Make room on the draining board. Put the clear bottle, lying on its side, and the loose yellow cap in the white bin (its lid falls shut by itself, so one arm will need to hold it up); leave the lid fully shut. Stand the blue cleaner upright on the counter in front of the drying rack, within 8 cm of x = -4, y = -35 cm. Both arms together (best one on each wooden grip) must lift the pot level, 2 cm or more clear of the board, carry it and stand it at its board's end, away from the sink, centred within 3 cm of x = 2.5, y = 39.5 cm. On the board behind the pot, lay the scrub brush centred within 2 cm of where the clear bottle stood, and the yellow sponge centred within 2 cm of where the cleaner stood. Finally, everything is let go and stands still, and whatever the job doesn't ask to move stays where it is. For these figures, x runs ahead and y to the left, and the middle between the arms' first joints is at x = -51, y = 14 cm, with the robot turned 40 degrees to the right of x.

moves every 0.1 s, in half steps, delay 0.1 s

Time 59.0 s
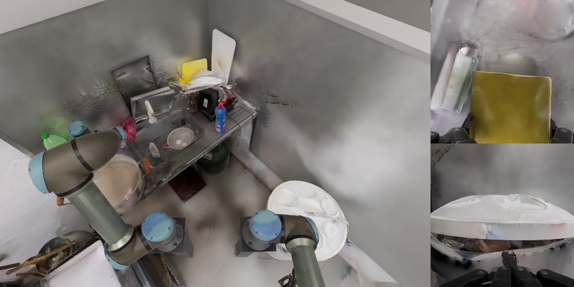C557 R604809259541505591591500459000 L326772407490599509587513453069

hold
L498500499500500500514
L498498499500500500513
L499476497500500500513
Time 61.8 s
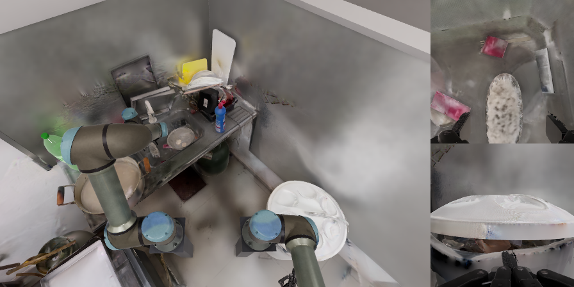C557 R604809259541505591591500459000 L397780426510599496415507448082

L502512501
hold
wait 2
L506524502
L510548501502496501500
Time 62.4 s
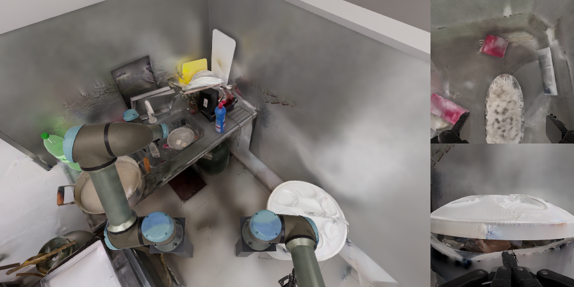C557 R604809259541505591591500459000 L398783426510599496415507448082

L511566498
L510568497
L505552498
L505538498
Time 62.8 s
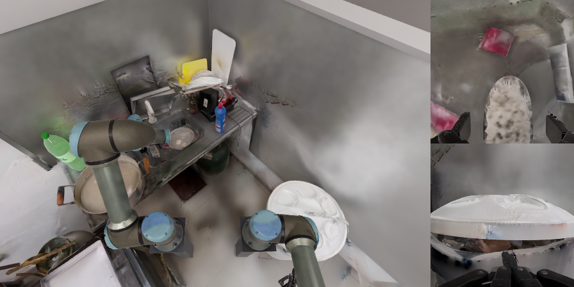C557 R604809259541505591591500459000 L399794426510599497416507447082

L503518497498500499460
L503512497498500499460
L501504498500500500460
L500502500500500500460
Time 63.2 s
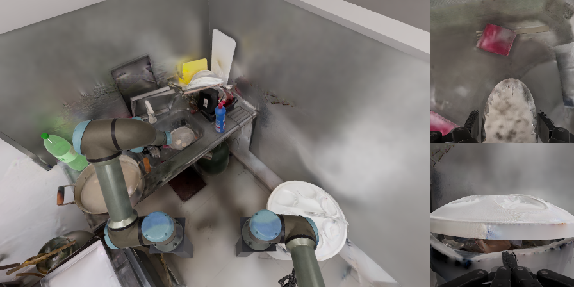C557 R604809259541505591591500459000 L400797426510599497416507447055

L499502497500500500460
L499502497498500499460
L499502497500500500460
hold
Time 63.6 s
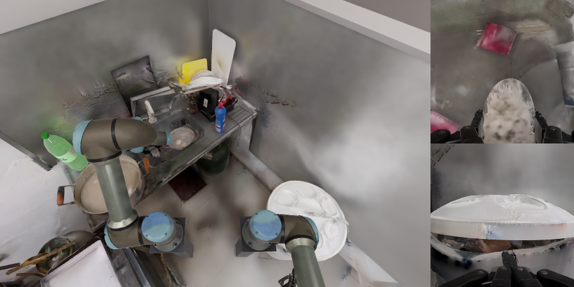C557 R604809259541505591591500459000 L400797426510599497416507447055

hold
hold
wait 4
L499476497
L499448496
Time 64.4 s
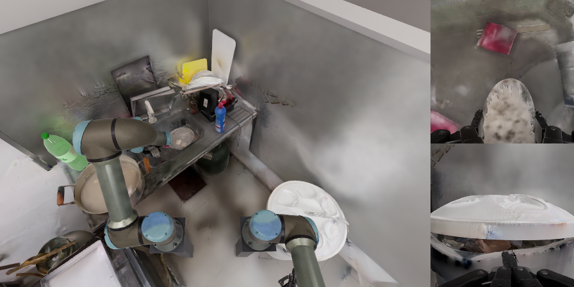C557 R604809259541505591591500459000 L400796426510599497416507447055

L491400488
L482372479503498499490
L450360461504496499490
L428366451506494500490
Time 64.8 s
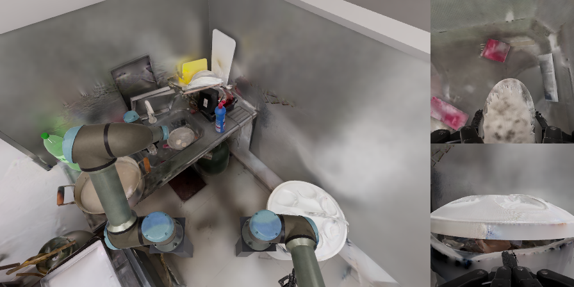C557 R604809259541505591591500459000 L397776422511599498416508446055

L392392451506492502490
L371412458506492502490
L349452471500490500490
L342476479498492499490
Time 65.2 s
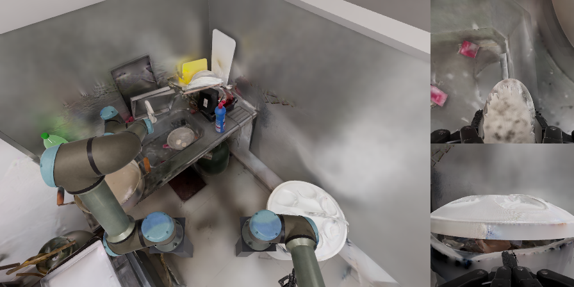C557 R604809259541505591591500459000 L374759414510599501419509442055

L365512490494492500490
L393528491494494500490
L442544496496496499490
L469548497
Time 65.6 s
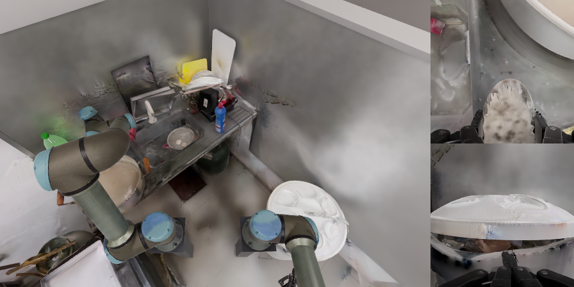C557 R604809259541505591591500459000 L353763413511599498422507438055

L496542501
L498534499
L501518498
L500508500
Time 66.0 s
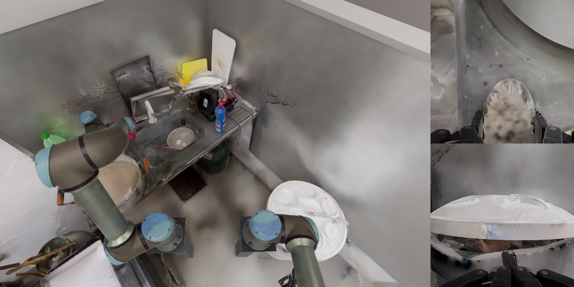C557 R604809259541505591591500459000 L353770413511599498422508438055

hold
hold
L500500500498500499518
L500498500498500499518
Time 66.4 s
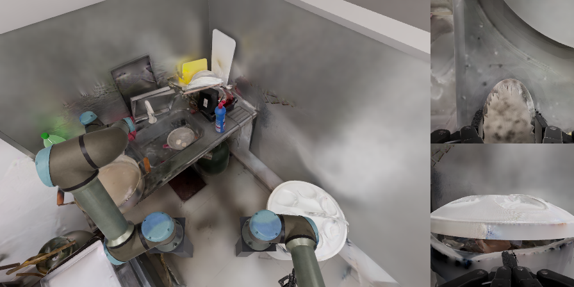C557 R604809259541505591591500459000 L353770413511599498422508438055

L498474499500500500518
L496452501499500502514
L497412501
L502392501
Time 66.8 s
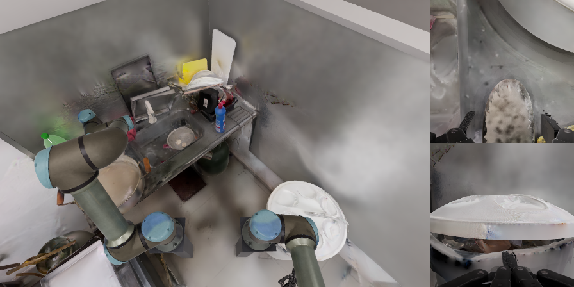C557 R604809259541505591591500459000 L353763413511599497422507438073

L516382502
L527390501
L530418500
L528442499
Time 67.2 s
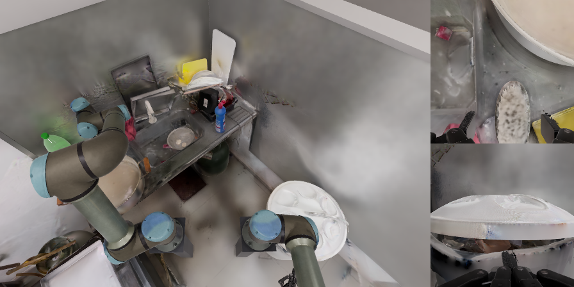C557 R604809259541505591591500459000 L356743413511599497422507438073

L515472499
L506486500
hold
hold
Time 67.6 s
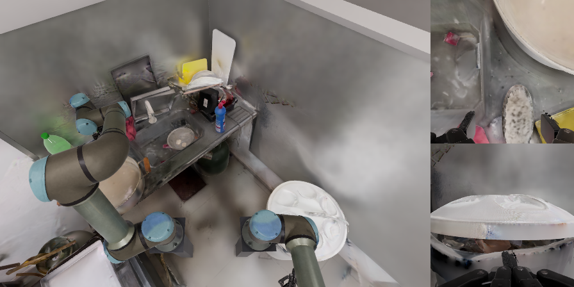C557 R604809259541505591591500459000 L358740412511599497422507438073

hold
hold
hold
hold
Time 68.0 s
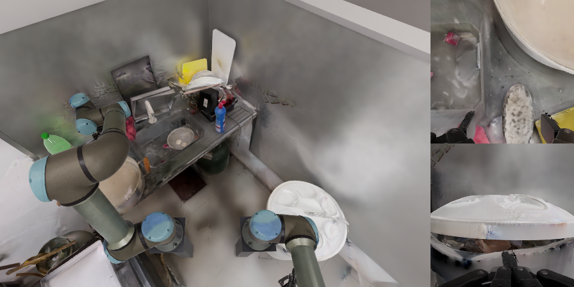C557 R604809259541505591591500459000 L358740413511599497422507438073

hold
hold
hold
hold
